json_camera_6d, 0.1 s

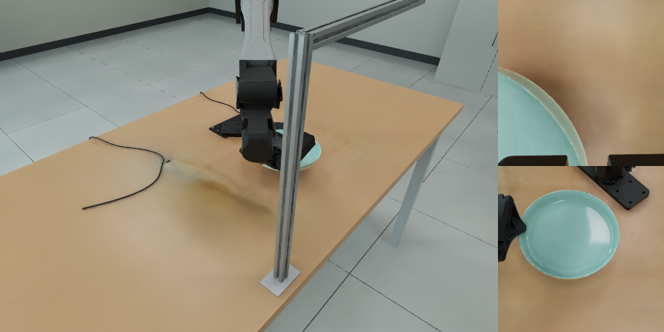R 26 -15 825, 25 59 77, -65 69 -32, 3. Camera 542, 0 -80 -59
{"arm": {"position": [0.026, -0.015, 0.825], "rotation": [0.721, 0.419, -0.553, -0.647, 0.692, -0.319], "gripper": 0.003}}

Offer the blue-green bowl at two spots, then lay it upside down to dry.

{"arm": {"position": [0.067, -0.019, 0.827], "rotation": [0.802, 0.357, -0.479, -0.556, 0.740, -0.379], "gripper": 0.000}}
